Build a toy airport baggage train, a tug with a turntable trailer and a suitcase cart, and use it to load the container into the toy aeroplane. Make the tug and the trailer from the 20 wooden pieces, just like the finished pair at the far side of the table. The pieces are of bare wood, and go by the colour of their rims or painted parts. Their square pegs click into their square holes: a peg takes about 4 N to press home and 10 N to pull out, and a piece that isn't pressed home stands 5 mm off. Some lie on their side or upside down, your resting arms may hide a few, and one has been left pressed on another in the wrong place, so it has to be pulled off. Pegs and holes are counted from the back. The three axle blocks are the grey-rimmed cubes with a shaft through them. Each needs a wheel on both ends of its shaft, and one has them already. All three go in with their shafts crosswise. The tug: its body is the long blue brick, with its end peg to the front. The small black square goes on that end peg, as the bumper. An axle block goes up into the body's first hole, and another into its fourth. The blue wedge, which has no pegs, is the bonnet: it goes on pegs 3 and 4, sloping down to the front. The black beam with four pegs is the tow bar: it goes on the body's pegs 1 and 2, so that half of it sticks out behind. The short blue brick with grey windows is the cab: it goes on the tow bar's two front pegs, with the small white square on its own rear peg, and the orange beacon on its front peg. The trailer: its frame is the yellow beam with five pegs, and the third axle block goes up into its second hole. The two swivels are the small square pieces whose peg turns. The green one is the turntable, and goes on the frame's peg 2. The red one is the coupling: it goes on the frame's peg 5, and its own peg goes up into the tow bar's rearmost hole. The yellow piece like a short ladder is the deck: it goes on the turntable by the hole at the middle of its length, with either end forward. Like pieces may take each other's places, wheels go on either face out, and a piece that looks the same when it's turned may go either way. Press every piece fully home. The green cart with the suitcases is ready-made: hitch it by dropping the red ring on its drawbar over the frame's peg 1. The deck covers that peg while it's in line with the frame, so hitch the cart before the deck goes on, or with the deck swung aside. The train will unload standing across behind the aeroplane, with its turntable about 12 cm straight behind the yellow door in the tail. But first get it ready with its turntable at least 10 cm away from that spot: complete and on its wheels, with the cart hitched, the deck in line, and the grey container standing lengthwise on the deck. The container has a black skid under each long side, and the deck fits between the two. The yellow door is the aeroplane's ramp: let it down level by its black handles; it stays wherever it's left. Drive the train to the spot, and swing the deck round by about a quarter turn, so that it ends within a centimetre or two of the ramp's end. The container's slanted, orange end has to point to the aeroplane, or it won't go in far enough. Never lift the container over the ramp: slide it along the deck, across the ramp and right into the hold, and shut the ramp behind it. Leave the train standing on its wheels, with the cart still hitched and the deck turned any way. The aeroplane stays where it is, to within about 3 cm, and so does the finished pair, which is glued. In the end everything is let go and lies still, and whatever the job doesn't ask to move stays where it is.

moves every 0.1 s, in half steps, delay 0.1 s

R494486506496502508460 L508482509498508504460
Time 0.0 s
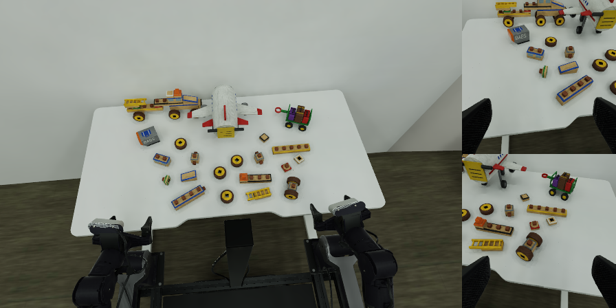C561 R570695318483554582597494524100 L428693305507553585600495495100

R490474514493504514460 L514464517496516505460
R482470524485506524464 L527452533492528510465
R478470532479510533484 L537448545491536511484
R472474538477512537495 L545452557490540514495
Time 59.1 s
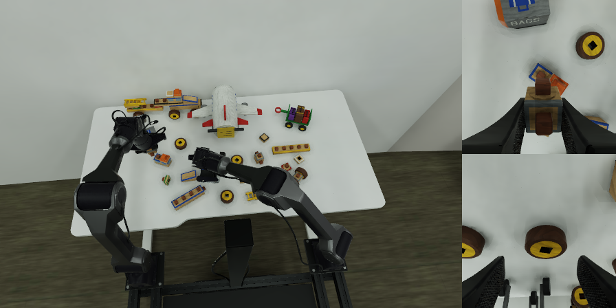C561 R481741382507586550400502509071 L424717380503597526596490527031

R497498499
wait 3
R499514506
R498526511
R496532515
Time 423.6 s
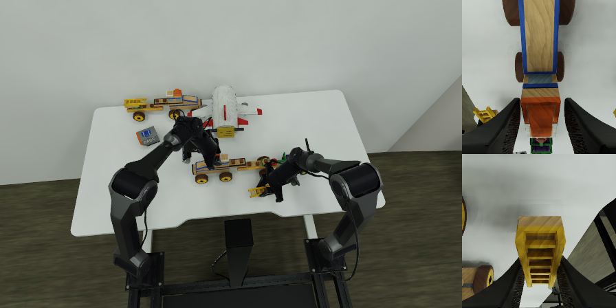C561 R526739347448585488522500402031 L486720371533594506491497600043

R513450559498512497490
R515446562507514493490
R514436568516514487490
R513440566513512494490
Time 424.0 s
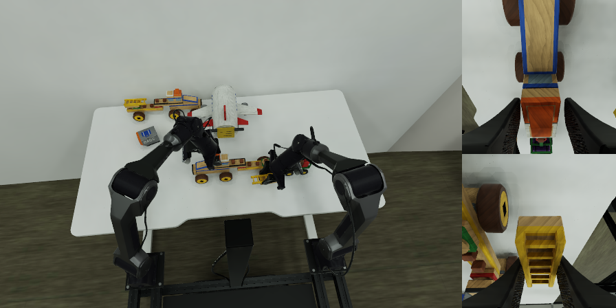C561 R529732357450586492514499401031 L486720371533594506491497600043

R511450553508508502490
R508462538504502507490
R505470530502502506490
R502472528500500507490
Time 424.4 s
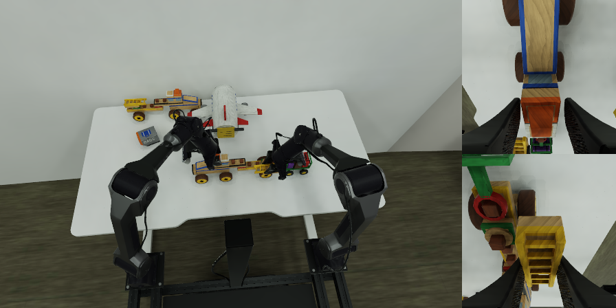C561 R532728364452588497508502400031 L486720371533594506491497600043

R500470526501500509490
R500470526503500508490
R499470524503500508490
R497472521503500508490
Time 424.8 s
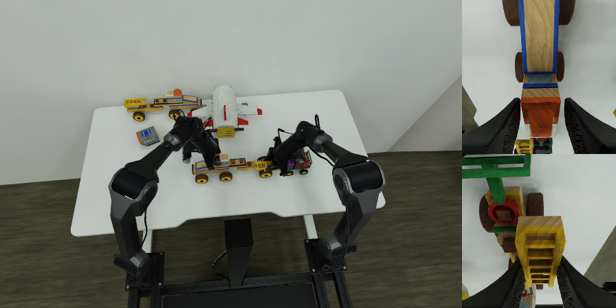C561 R533727367451587496508500400031 L486720371533594506491497600043

R496472515503498508490
R493474512504498507490
R492474510504498507490
R493474512504500507490
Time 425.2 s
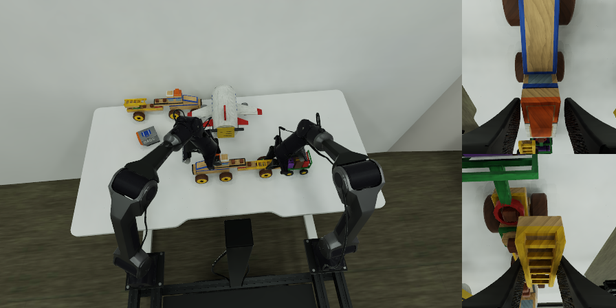C561 R533727368450587496508500400031 L486720371533594506491497600043

R495474511504500507490
R496478508
R498484504
R498488504
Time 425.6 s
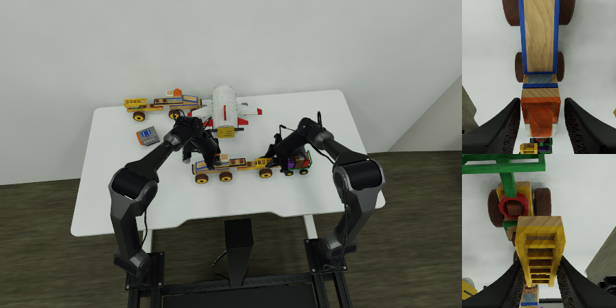C561 R532725369448585496508500400031 L486720371533594506491497600043

R499492503
R500496500
hold
hold
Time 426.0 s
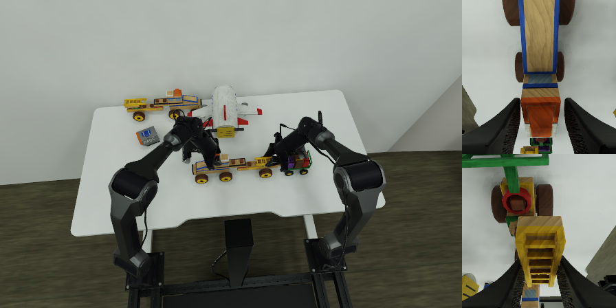C561 R532724369448585497508502400031 L486720371533594506491497600043

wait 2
R499504510
R500506519
R499506524
R500510522
R500510519498498501490
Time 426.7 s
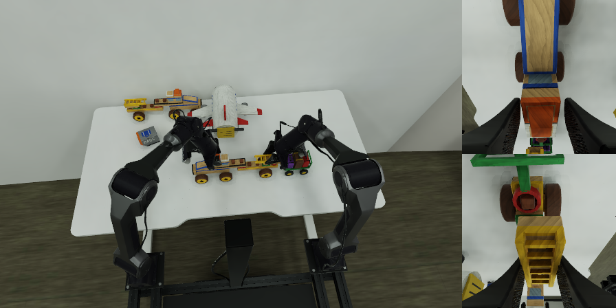C561 R532724372447585498507503400031 L486720371533594506491497600043

R502510518
R501512512
R499514506
R499514503
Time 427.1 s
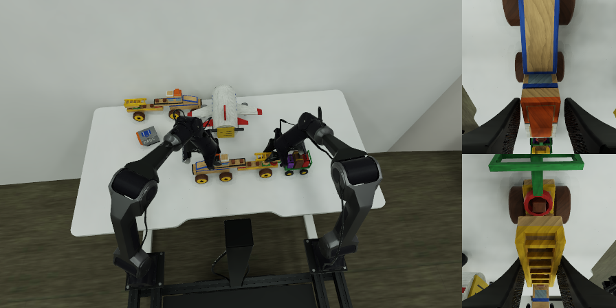C561 R532725375447585498508503400031 L486720371533594506491497600043

R499514503
R499512503
R499510503
R499510503
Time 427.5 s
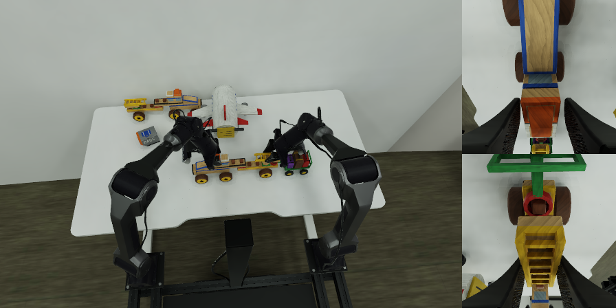C561 R532725375447585497509502400031 L486720371533594506491497600043

R499510503
R499508503
R499504503
hold
hold
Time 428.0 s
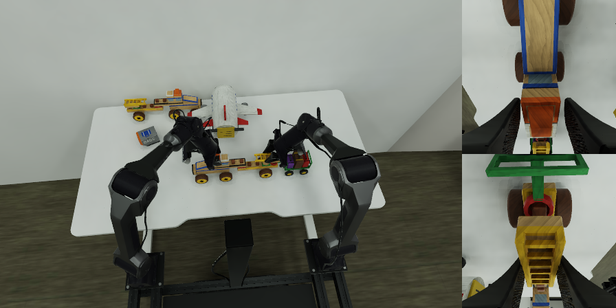C561 R532726375447585497508502400031 L486720371533594506491497600043

hold
R497504499
R496508498
R496510498
R497512495
R498510494
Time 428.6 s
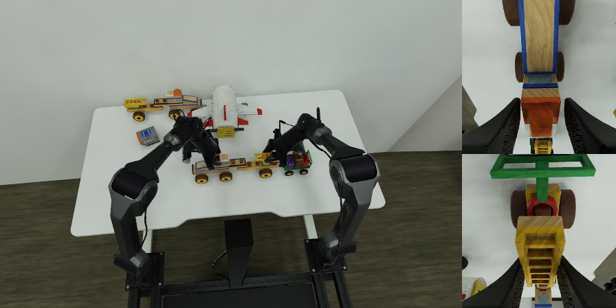C561 R532727376447585498508503400031 L486720371533594506491497600043

R497508492
R497506492
R497506492
R498506494
R500506493
R500506493
R500506493
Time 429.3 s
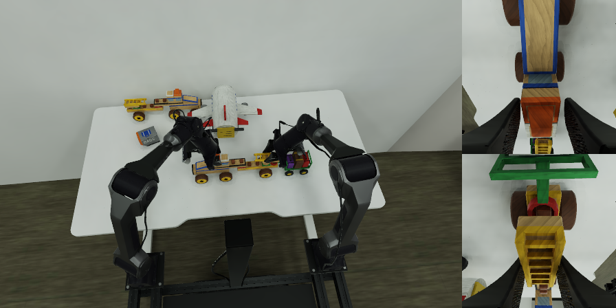C561 R532727376447585498508503400031 L486719371533594506491497600043

R501506494
R501504494
R501504494
R501504494
R501504494
R499504496
R499504496
R501496497
R501490497
R501484497
R499478498
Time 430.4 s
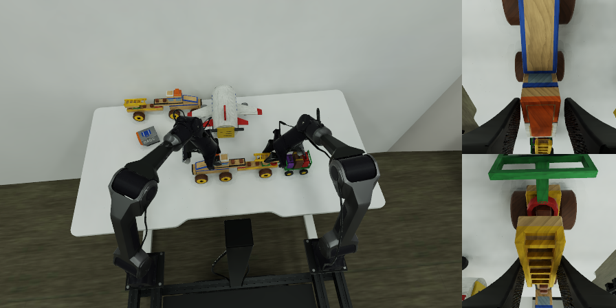C561 R532727376446584499507503400031 L486719371533594506491497600043

R500476507
R499476517
R499474527
R498476530
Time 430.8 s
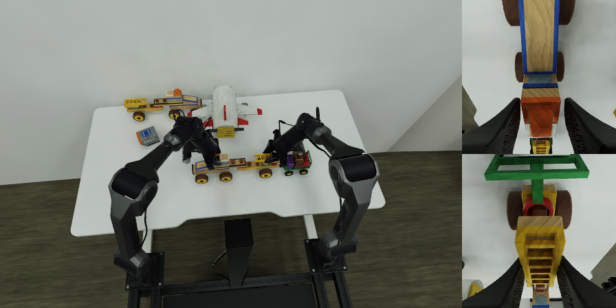C561 R532727375448585496509500400031 L486719371533594506491497600043

R498476530
R498476530503500501490
R500476529
R501478523
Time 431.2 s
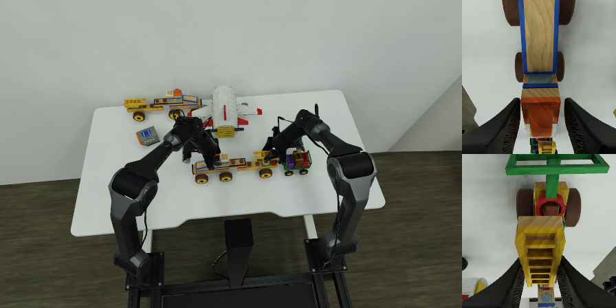C561 R532726378448585495509500400031 L486719371533594506491497600043

R500480519
R501480516
R501480516
R503480515
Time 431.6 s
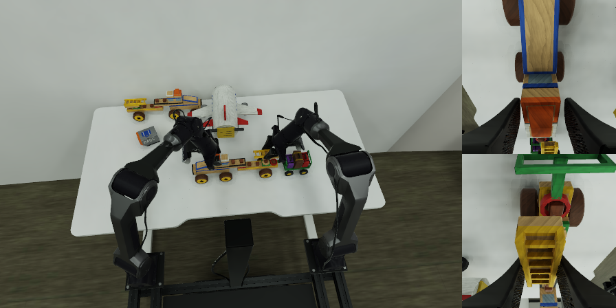C561 R532726379448585495510500400031 L486719371533594506491497600043

R502480513
R502484511
R503488508
R502492506
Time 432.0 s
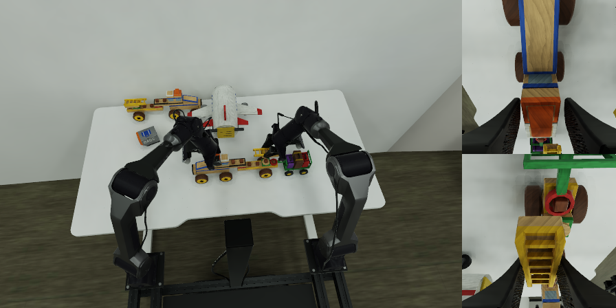C561 R531725380448585496509501400031 L486719371533594506491497600043

R502494503
hold
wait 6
R500498478
R498494458
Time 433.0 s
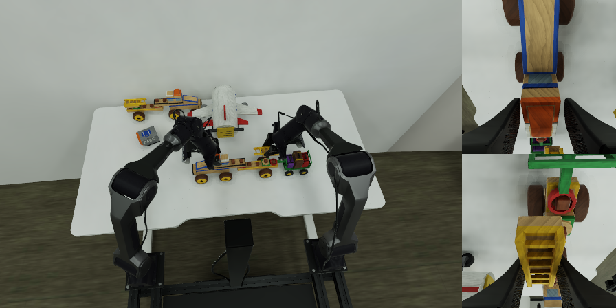C561 R532724380447585496509501400031 L486719371533594506491497600043

R480496458
R461502473
R452504486
R456506491
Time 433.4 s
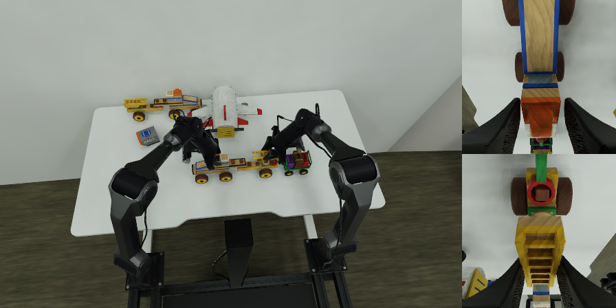C561 R529722375448585496510501400031 L486719371533594506491497600043

R462506494
R466504496
R470504498
R471504500
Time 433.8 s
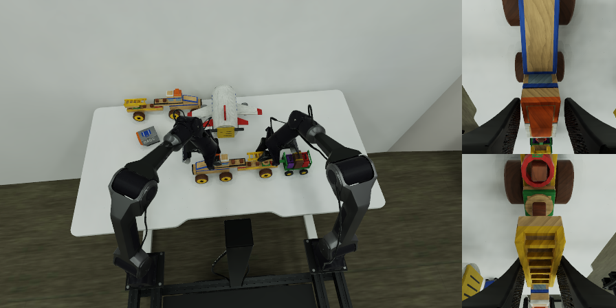C561 R525722374448585496509501400031 L486719371533594506491497600043

R472504502
R472506502
R475508502
R481508500
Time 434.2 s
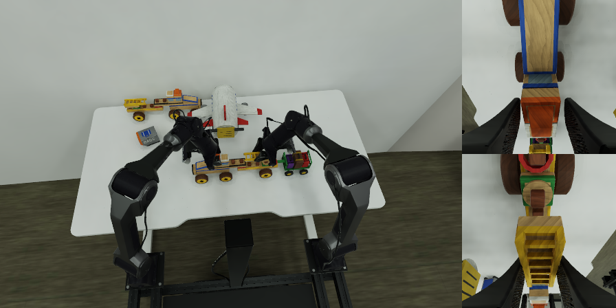C561 R522721373448585496509501400031 L486719371533594506491497600043

R487508502
R489508502
R489508502
R489508502
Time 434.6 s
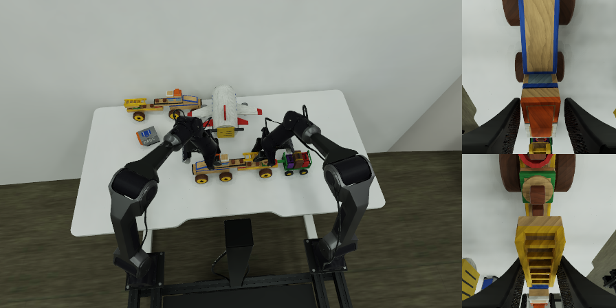C561 R521722373448585496509501400031 L486719371533594506491497600043

R491506501
R493504500
R496502501
hold
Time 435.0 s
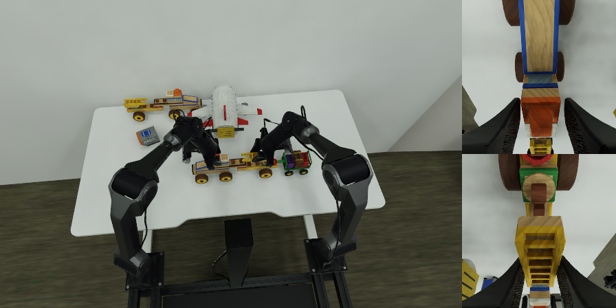C561 R520722374448585496509501400031 L486719371533594506491497600043

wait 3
R523504502
R541508504500502500490
R548512504
R550512503500504500490
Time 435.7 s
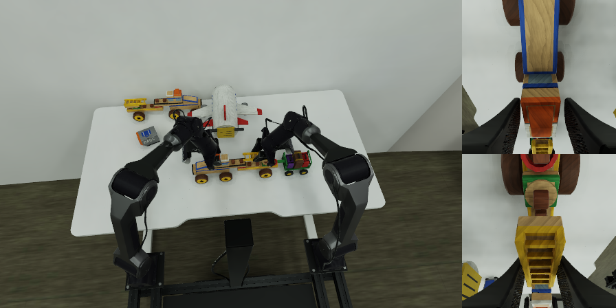C561 R522723374448585497508501400031 L486719371533594506491497600043

R543508500
R538504499
R532502501502502499490
R528502498
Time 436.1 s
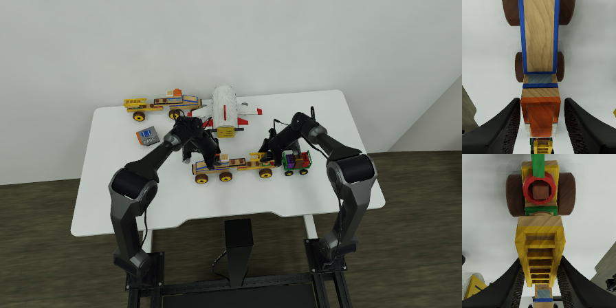C561 R528725375448585497506501400031 L486719371533594506491497600043

R525502498
R524502496
R518502498
R512504497
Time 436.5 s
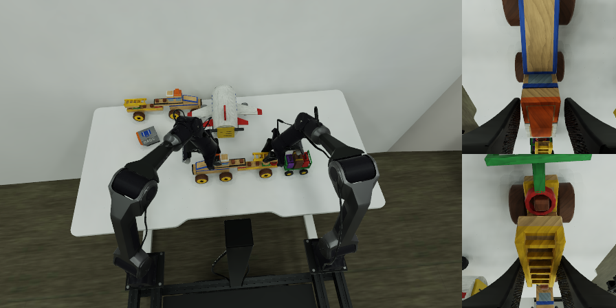C561 R531726376448585498505501400031 L486719371533594506491497600043

R511504498
R509506496
R509506496
R509506496
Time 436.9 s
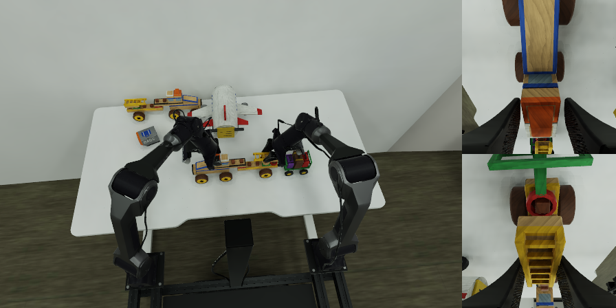C561 R531726376448585498506502400031 L486719371533594506491497600043

R509504496
R509504496
R508502497
hold
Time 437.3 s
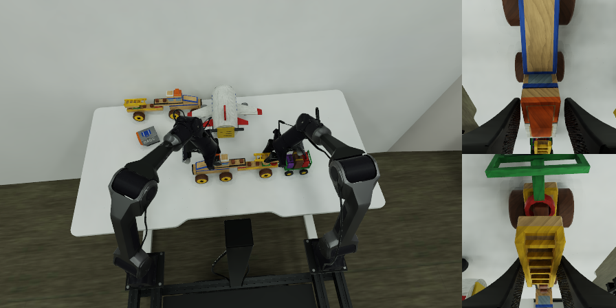C561 R532727375448585498506501400031 L486719371533594506491497600043

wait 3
R498498497
R496498493
R497502495
R495506496
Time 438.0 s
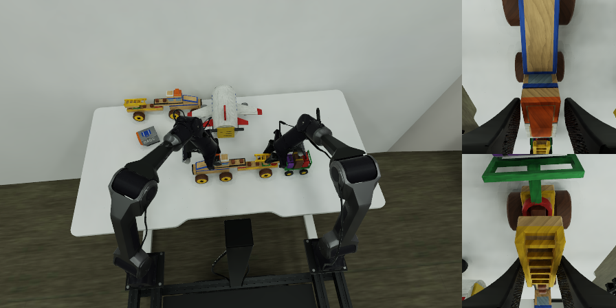C561 R532727375448585498506501400031 L486719371533594506491497600043

R494508499
R494508499
R494506499
R496506498
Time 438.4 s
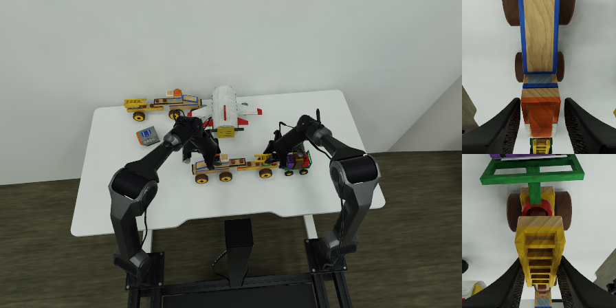C561 R532728375448585499505502400031 L486719371533594506491497600043

R495504496
R495506496
R496504498
R499504498
R499504498
R499504498
R499504498
R499504498
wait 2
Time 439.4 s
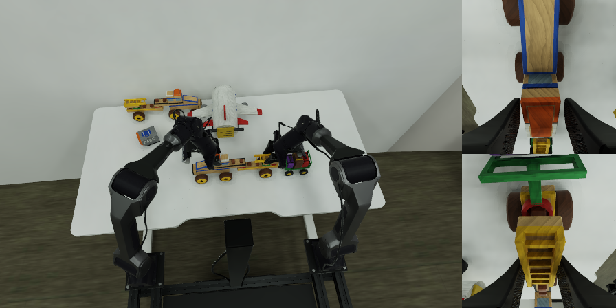C561 R532728375448585499505502400031 L486719371533594506491497600043

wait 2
R502506496499498498490
R503516493496498498490
R504520492
R504522492
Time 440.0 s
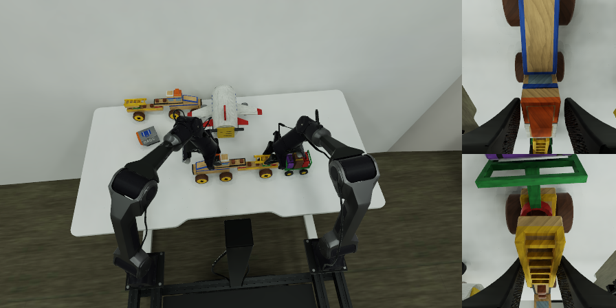C561 R532729375448585498506501400031 L486719371533594506491497600043

R504524492495500496490
R505528489493500497490
R507530488492500496490
R507534486492500496490
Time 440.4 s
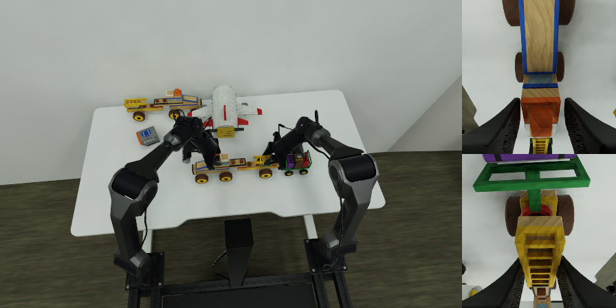C561 R532730374448585498506501400031 L486719371533594506491497600043

R508530487492500496490
R507528488492500496490
R507528486492500496490
R507528486492500496490
R507528486492500496490
R507528486492500496490
R507528486492500496490
R507528486492500496490
R503510493496500498490 L498472501506500498500
R498490501501502502490 L497446502511502495500
R498492501500502500514 L486424507523510495540
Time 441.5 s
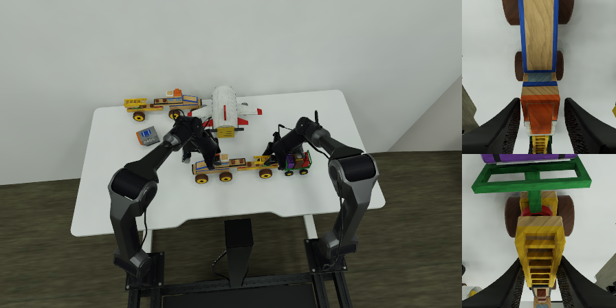C561 R532730374448585498506501400031 L486718371533594508491495599043

R501496502500502500513 L475418509531516496540
R514476503500502500510 L466438513538522499539
R528454503 L459462515540524502520
R526458502 L456486517540526507508
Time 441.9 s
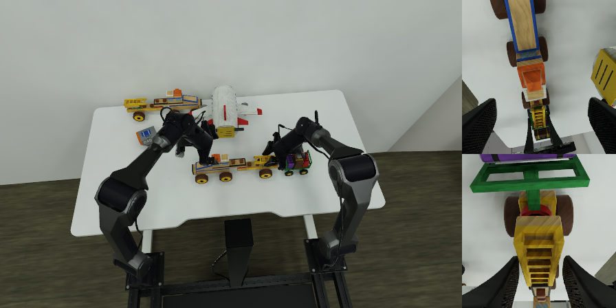C561 R532729374448585497506501400042 L483705371538591520500479598093

R519468507 L456496520540526510500
R512482507 L454504521539526512500
R507484507 L455508523540526514500
R508486509 L455514523540526517500
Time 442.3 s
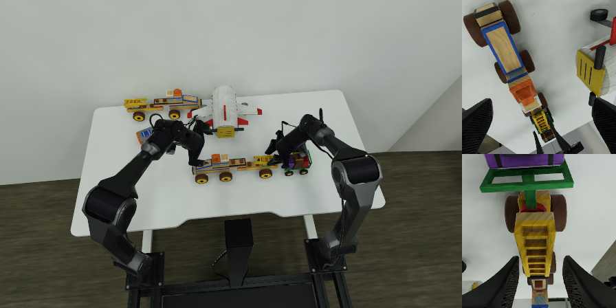C561 R534726374448585497506500400042 L476704373538587532516460590098

R506488508 L453516524541526518500
R503492505 L452518522540526521500
R501496502 L451518523542524523500
L452518525540524524500
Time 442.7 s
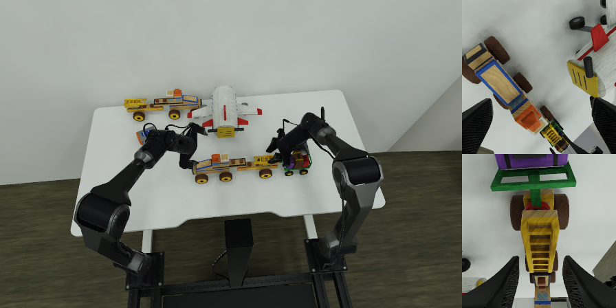C561 R535725375448585498505501400042 L470707374536582544533445577098

L451518528539522527500
L452518529539520530500
L452518529539520530500
L451520530539518530500
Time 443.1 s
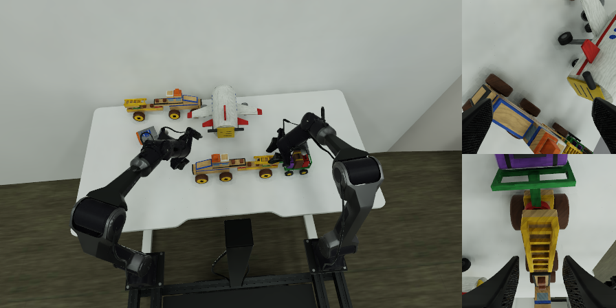C561 R535725375448585498505501400042 L463711377531577556550437559098

L447520533538518532500
L446530524532516534500
L445542515526516536500
L452520525526508528500
